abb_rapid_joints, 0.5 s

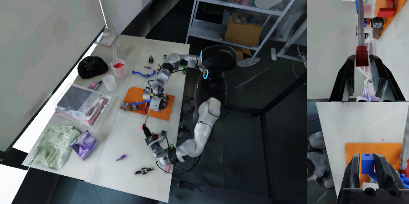R joints -108 -14 77 21 78 76 32, 246 80 101, -9 28 -96, 99 -12 -13, 18. L joints -35 73 -55 37 49 -54 57, 305 205 97, 62 -78 -3, -2 2 -100, 18. Camera 200 532 902, 9 -53 -85, -99 -16 0
T_ROB_R: MoveAbsJ [-108.4,-13.9,76.5,20.6,78.2,75.9,31.6], vmax, fine, tool0;
T_ROB_R: g_MoveTo 17.9;
T_ROB_L: MoveAbsJ [-35.1,73.3,-54.8,37.0,48.7,-53.7,57.4], vmax, fine, tool0;
T_ROB_L: g_MoveTo 17.8;

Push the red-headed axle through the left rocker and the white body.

T_ROB_R: MoveAbsJ [-110.3,-14.4,80.1,20.9,80.8,73.7,32.9], vmax, fine, tool0;
T_ROB_R: g_MoveTo 0.0;
T_ROB_L: MoveAbsJ [-33.5,75.2,-53.5,30.5,44.4,-50.7,52.9], vmax, fine, tool0;
T_ROB_L: g_MoveTo 0.0;
